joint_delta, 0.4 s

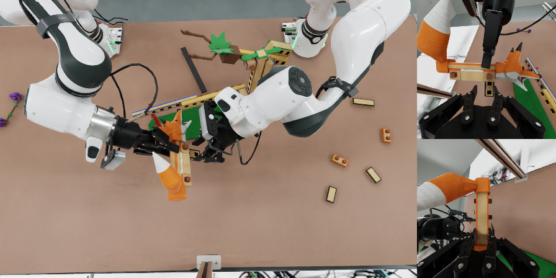R joints -7 25 39 -93 43 140 -5, 654 -82 375, 16 78 -60, 12 -62 -78, 31. L joints 7 51 -66 -76 27 136 40, 650 -11 354, 15 -63 -76, -99 -11 -11, 46. Camera 867 30 1046, -34 -1 -94, 2 100 -2

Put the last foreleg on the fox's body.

R498501500501501498497469 L509499491494489485507499
